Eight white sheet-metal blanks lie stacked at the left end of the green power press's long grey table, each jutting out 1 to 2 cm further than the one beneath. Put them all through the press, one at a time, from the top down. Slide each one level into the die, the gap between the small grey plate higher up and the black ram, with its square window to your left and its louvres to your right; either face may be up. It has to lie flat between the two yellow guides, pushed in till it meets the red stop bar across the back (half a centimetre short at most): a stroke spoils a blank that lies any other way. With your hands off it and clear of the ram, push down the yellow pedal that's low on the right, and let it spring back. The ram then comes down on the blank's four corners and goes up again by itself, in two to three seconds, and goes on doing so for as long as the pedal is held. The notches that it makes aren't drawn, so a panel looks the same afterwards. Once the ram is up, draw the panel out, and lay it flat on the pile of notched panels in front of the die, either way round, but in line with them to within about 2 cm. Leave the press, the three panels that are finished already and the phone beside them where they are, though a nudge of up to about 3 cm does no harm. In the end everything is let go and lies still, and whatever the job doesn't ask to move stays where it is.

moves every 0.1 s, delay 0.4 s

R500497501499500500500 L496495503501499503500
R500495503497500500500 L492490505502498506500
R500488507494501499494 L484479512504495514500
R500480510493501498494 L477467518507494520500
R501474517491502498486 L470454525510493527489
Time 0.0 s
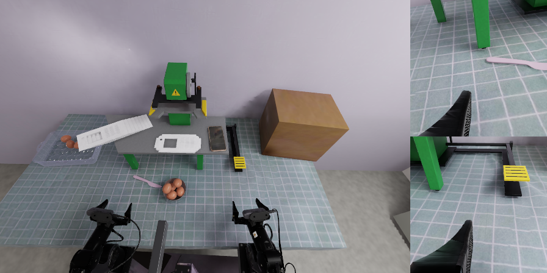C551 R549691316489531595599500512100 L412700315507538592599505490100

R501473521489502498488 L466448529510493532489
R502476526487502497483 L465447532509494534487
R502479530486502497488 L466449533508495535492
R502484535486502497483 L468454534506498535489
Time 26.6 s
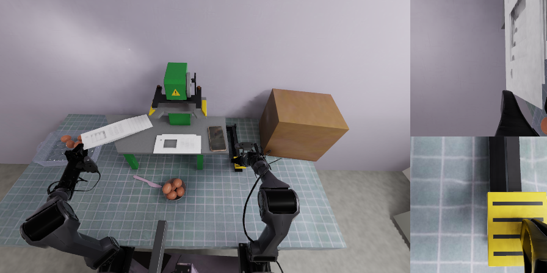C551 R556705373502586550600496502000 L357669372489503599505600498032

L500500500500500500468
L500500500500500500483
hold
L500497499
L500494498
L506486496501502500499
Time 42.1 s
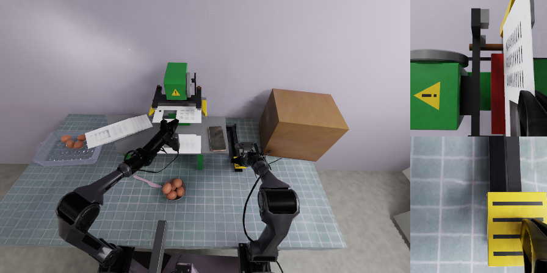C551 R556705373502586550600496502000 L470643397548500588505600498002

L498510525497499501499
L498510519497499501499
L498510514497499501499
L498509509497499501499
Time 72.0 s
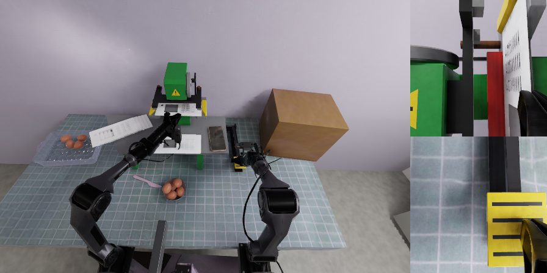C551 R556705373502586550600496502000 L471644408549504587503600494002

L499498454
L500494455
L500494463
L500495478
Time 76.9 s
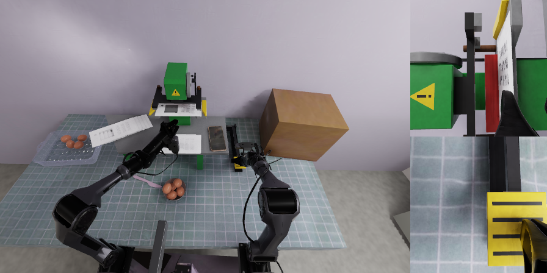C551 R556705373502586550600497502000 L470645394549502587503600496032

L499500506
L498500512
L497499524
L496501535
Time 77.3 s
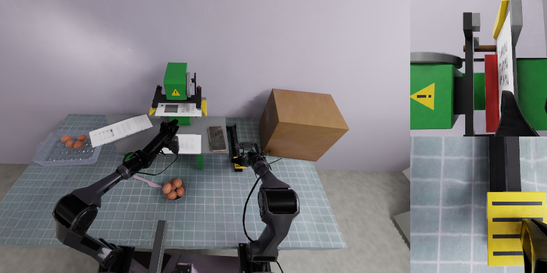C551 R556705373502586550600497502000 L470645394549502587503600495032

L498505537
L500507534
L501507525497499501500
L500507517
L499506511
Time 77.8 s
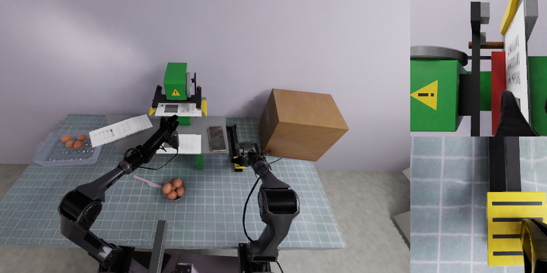C551 R556705373502586550600497502000 L469643401549500587504600497032

L498506508
L498506506498499501468
L498506506499499501468
L498506506499499501483
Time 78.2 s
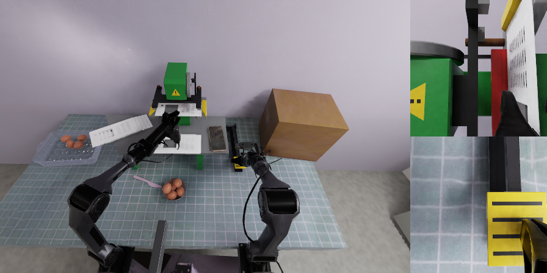C551 R556705373502586550600497502000 L470643407549501587504600497032

L498505506
L498504501
L499503497
L500503482499500501499
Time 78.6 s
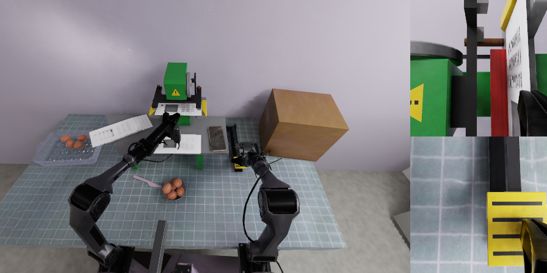C551 R556705373502586550600497502000 L470644408549501587504600496002

L501501468
L502500450500501500499
L503500440
L502500434
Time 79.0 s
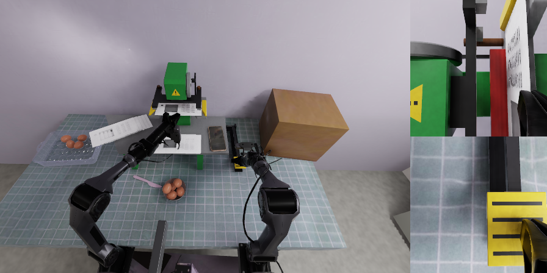C551 R556705373502586550600497502000 L470644407549501587504600496002

L500501433
L500511442
L499520452
L498534467501500499499
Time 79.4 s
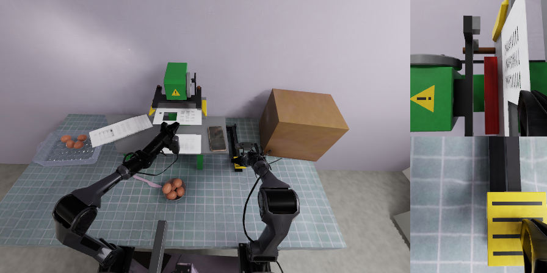C551 R556705373502586550600497502000 L471645391549503587503600494002

L497539476
L497538484503500498499
L501536487504500498499
L503529493503501499499
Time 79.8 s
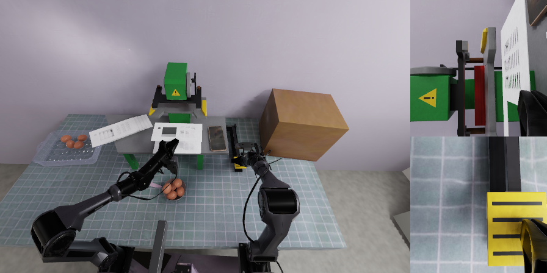C551 R556705373502586550600497502000 L471652372550505586502600493002

L503521497503501499499
L503509503503501499499
L502505507
L501502511
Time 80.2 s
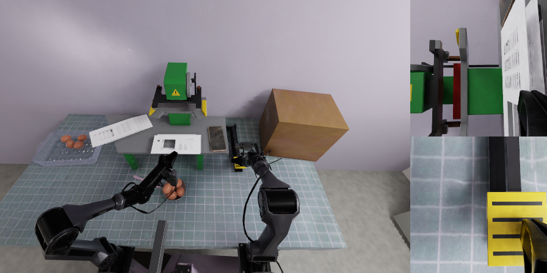C551 R556705373502586550600497502000 L470666366549505587502600493002

L501501515
L501500514
L501499511
L501499507
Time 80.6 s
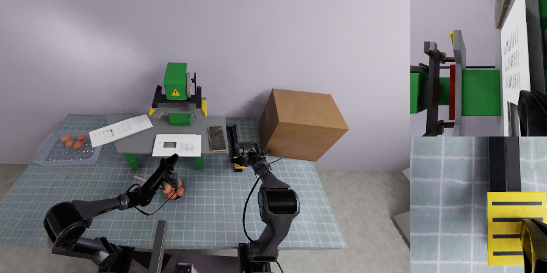C551 R556705373502586550600497502000 L470669366550502587503600496002

L501499505
L501499504501501500532
L501499503501501500532
L500499498500500500522
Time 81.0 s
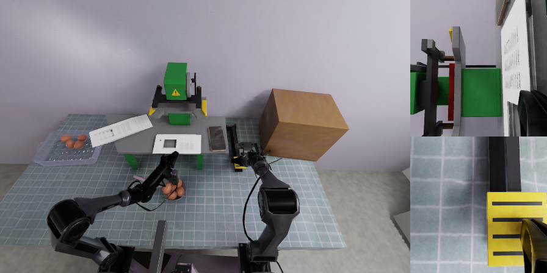C551 R556705373502586551600497502000 L470669369550502587503600495002

L499500492
L497499482
L494498472
L494498473
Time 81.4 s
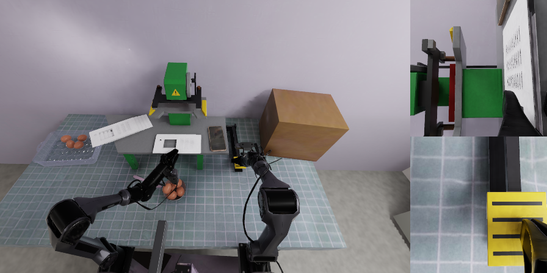C551 R556705373502586551600497502000 L470669370550502586503600496031

L494498478
L496499487
L496499493
L497500496
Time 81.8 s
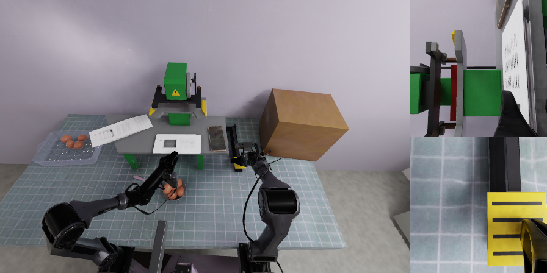C551 R556705373502586551600497502000 L470668365551502586503600495033

L498500496
L498500497
L498500497
L498500498
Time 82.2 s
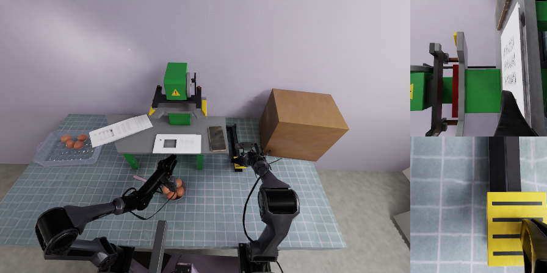C551 R556705373502586551600497502000 L469668361551502586503600495033

L499500498
hold
hold
hold
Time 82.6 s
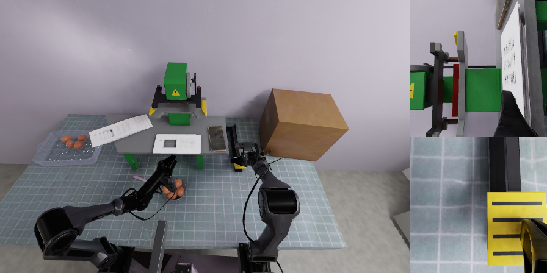C551 R556705373502586551600497502000 L469668361550502586503600495033

hold
L492500500500499500500
L484500499500497500500
L463501499500493500500
L447502499500489500500
L429502498500486500500
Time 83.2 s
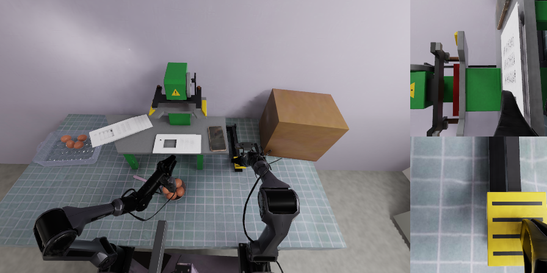C551 R556705373502586551600497502000 L468668361550502586503600496033

L420501497500484499500
L416502497499484500500
L415505497498484500500
L416507499497485501500
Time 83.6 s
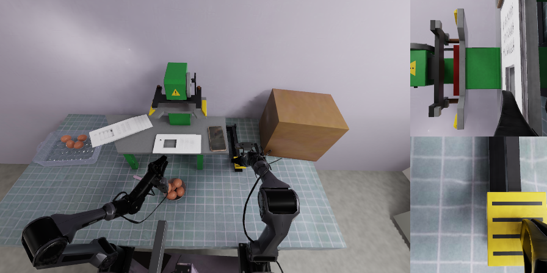C551 R556705373502586551600497502000 L455668359542502591503600496033

L417508500497486501500
L418508503497486501500
L418507506498487500500
L420504512499488499500
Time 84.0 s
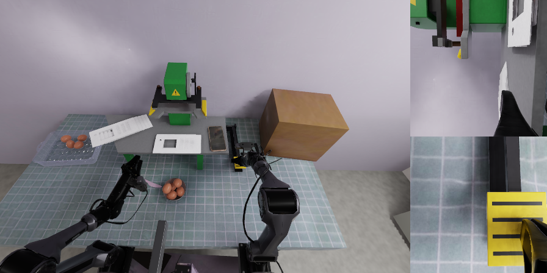C551 R556705373502586551600497502000 L424666358522500598505600499033

L421503518499489499500
L431502524499491499500
L438503529499492499500
L453503533499495499500
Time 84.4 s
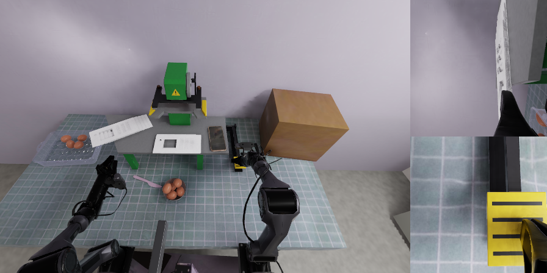C551 R556705373502586551600497502000 L398668357505502600504600498033

L464503535499497499500
L478503531
L485504528
L491505520498498498500
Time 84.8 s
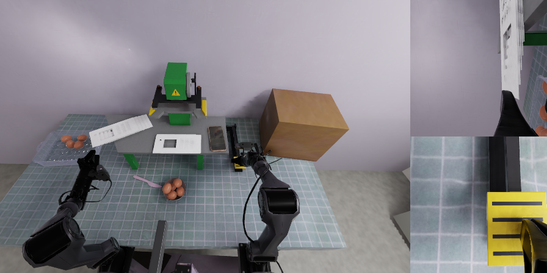C551 R556705373502586551600497502000 L373669365492502600504600498033

L493506514498498498500
L494506508
L494506505
L494505504
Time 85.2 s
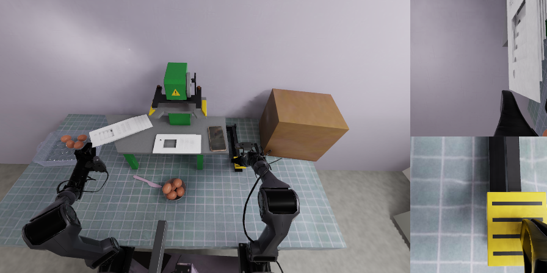C551 R556705373502586551600497502000 L367668374491501600504600499033

L494505503
L494505503
L495505503
L495504503
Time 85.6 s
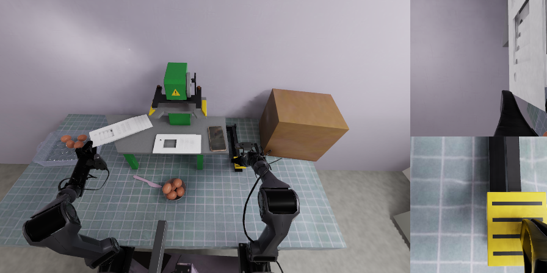C551 R556705373502586551600497502000 L366669376491501600505600499033

L497502501
L498501501
hold
hold
hold
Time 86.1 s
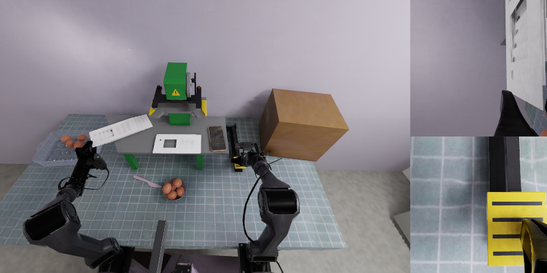C551 R556705373502586551600497502000 L365670377490503599505600498033

hold
L500500500500500500467
L500500500500500500467
L500500500501500500482
hold
L500496499
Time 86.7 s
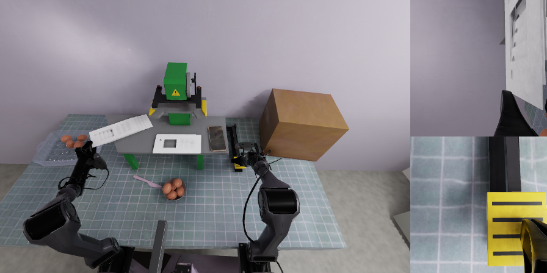C551 R556705373502586551600497502000 L365670377490503599505600497026

L501492498
L508484493501503500499
L515476489501505500499
L532466481501511500499
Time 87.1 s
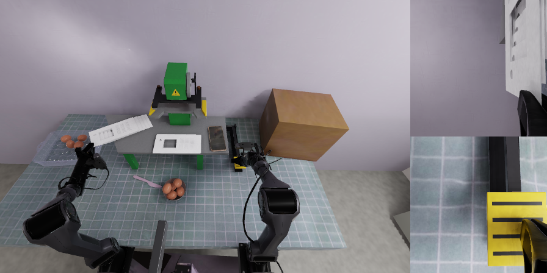C551 R556705373502586551600497502000 L365670377489503599506600498002

L546461475502515500499
L563462473502519500499
L574466472501521499499
L582470480501521499499
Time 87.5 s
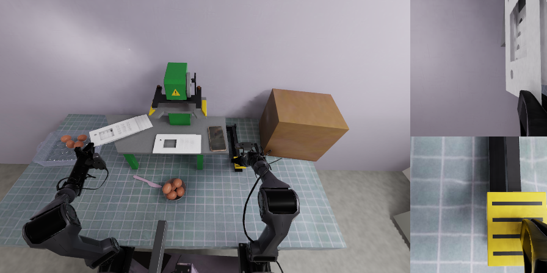C551 R556705373502586551600497502000 L367667376492504600506600496002

L585473487501520498499
L585477496500516498499
L583479502500513498499
L578480509501510498499
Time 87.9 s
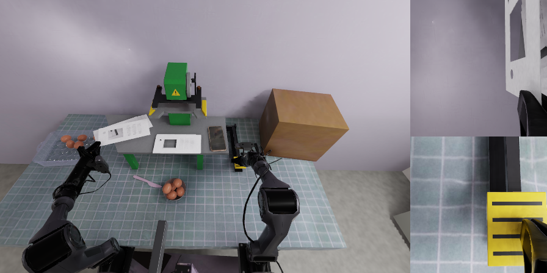C551 R556705373502586551600497502000 L383655370509502600504600497002

L572477513502508498499
L561480515503507498499
L551486516502505498499
L535490513502503499499
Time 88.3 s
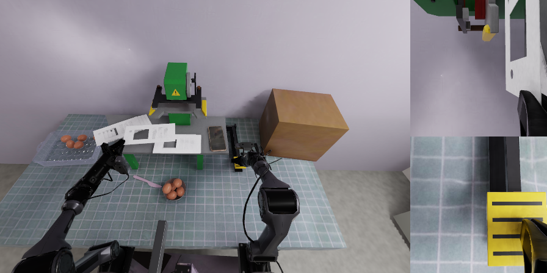C551 R556705373502586551600497502000 L416649370532503595503600495002

L523492510502502499499
L512491505
L506491501502501498499
L503490499502501498499
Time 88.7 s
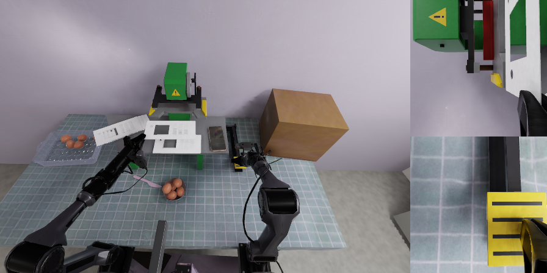C551 R556705373502586551600497502000 L436645375539502592503600496002

L502490499503501498499
L502490498503501498499
L503490498503501498499
L502490498503501498499
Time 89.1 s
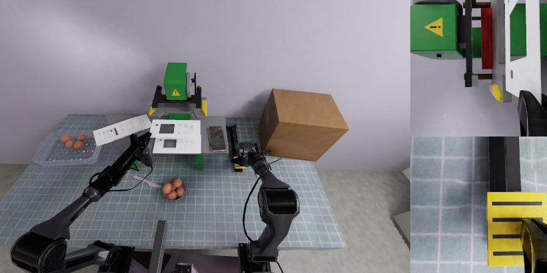C551 R556705373502586551600497502000 L441645378540504592502600495002

L502491499502501498499
L501494499
L500496499
L501498498
hold
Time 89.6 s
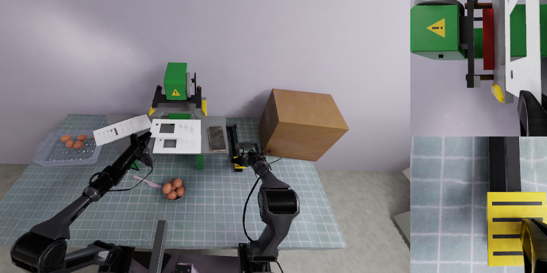C551 R556705373502586551600497502000 L441644378540503591503600496002

hold
hold
hold
L499500504
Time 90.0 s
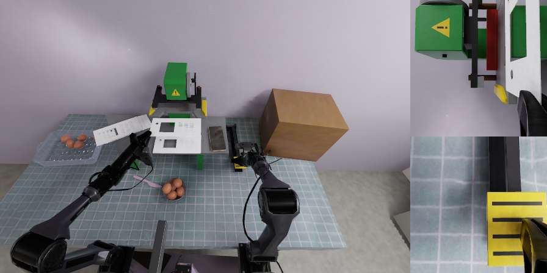C551 R556705373502586551600497502000 L442643378541501591505600496002

L499501509
L499501518
L498505527
L497508531
L497508532
L497508531
L497507530
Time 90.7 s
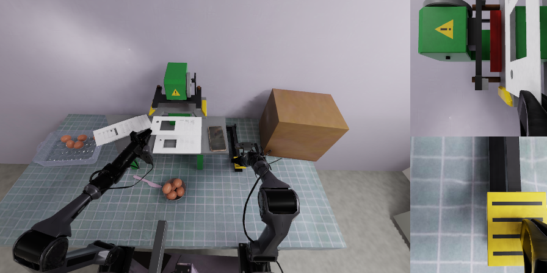C551 R556705373502586551600497502000 L442642380542500591504600498002

L497506529
L497506529
L497505528
L496505527
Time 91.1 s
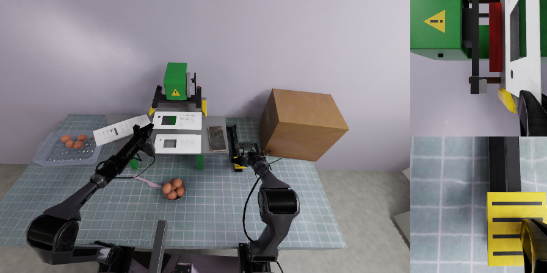C551 R556705373502586551600497502000 L442643390541500591504600498002

L496506522
L496507517
L496507511
L496507507
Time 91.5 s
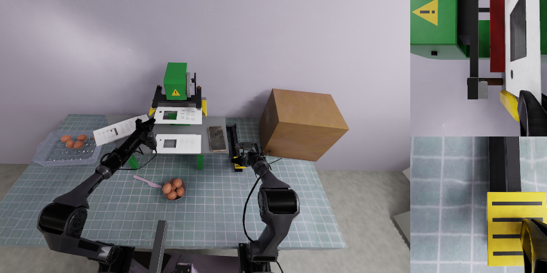C551 R556705373502586551600497502000 L442643398542500591504600498002

L495507505498499501532
L495507505497499501532
L495508505497499501521
L495511504497498501500
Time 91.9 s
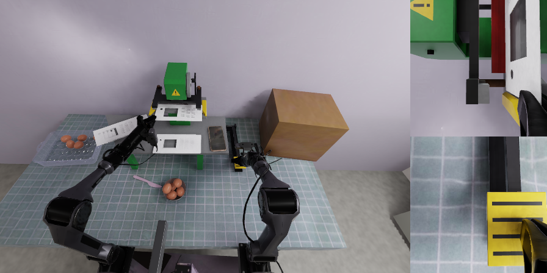C551 R556705373502586551600497502000 L443643402542500591505600498002

L501513503497499502500
L509512502497500502500
L525512500497501502500
L538510499497502502500
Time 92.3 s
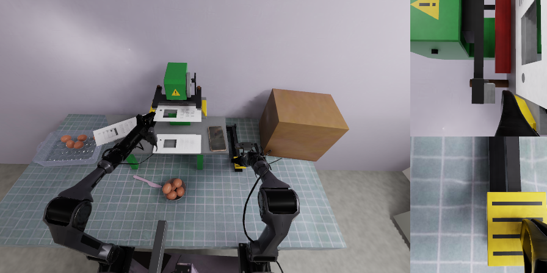C551 R556705373502586551600497502000 L443642403543499590506600499032

L546509500497503502500
L548508502497503501500
L547509504497502501500
L545510505497502502500
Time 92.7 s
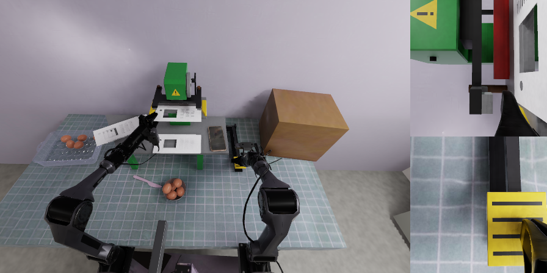C551 R556705373502586551600497502000 L445642402543499590505600499032

L532510504496501502500
L521510503496501502500
L510510502497500502500
L505510501498500502500
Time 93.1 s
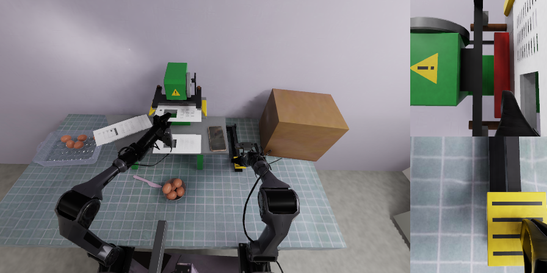C551 R556705373502586551600497502000 L461642402547499588505600499032

L503510501498500502468
L503510501497500502468
L503510501497500502483
L503507500
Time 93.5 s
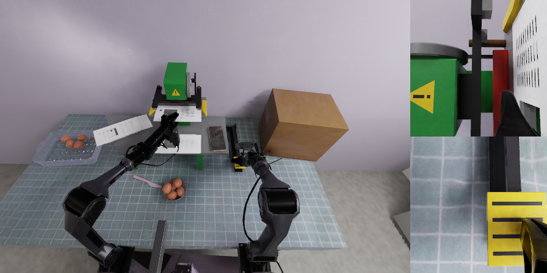C551 R556705373502586551600497502000 L470643403548500587505600498032

L503503503
L502501506
L501500514
L501500520
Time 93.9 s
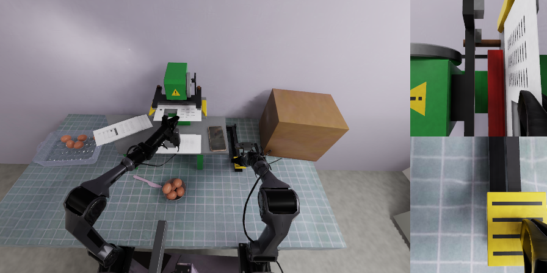C551 R556705373502586551600497502000 L470645404548502588504600496002

L501500521
L501501520
L502501514
L502501508
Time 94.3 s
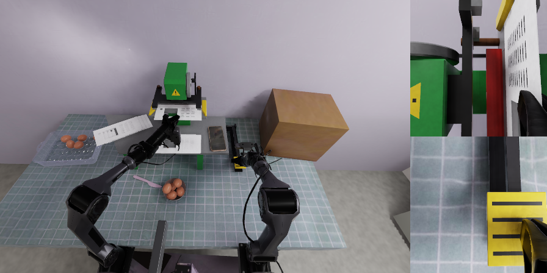C551 R556705373502586551600497502000 L470645406548503588504600495002

L502501503
L502501503
L502501503500500500532
L502501503500500500532
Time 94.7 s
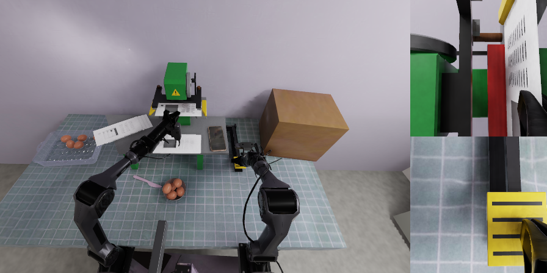C551 R556705373502586551600497502000 L470645412548503588504600495002

L501502493500500501521
L499502483
L498502465
L497498450
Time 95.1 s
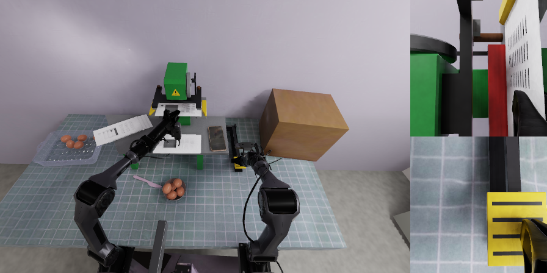C551 R556705373502586551600497502000 L470645413548502588504600495021

L496495452
L496494461
L495496478
L496498489
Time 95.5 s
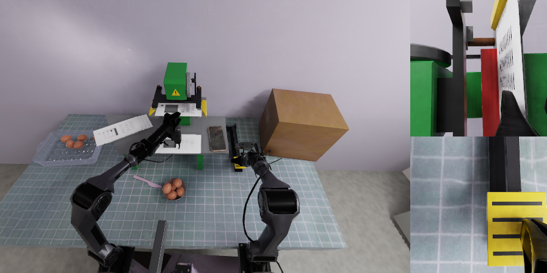C551 R556705373502586551600497502000 L471647406548505587502600494032

L497498495
L497499497
L497498497
L497498497
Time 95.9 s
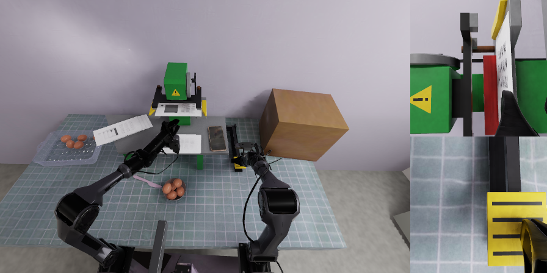C551 R556705373502586551600497502000 L470645395549503587502600495032

L498499497
L498499498
hold
hold
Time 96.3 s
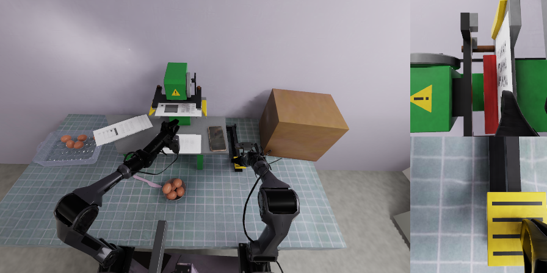C551 R556705373502586551600497502000 L470645395548503587502600495032

hold
hold
R500511500
R500522501
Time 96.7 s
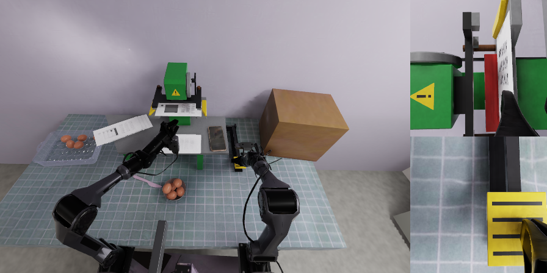C551 R556705373502586551600497502000 L470645394548503588503600495032

R500530501
R499535500
R499535497497500500500
R498538492494500500500
R498534489493500500500
R497530487492499500500
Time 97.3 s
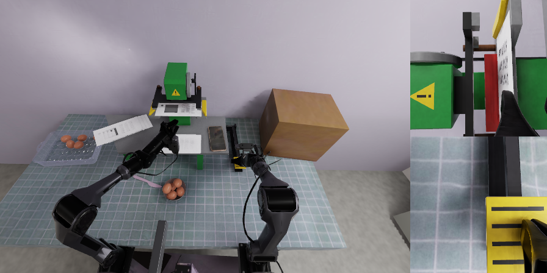C551 R556707375502584554600496502000 L470645394548503588503600495032

R497511486492499500500
R497493486492499500500
R497483486492500501500
R498481487493500501500
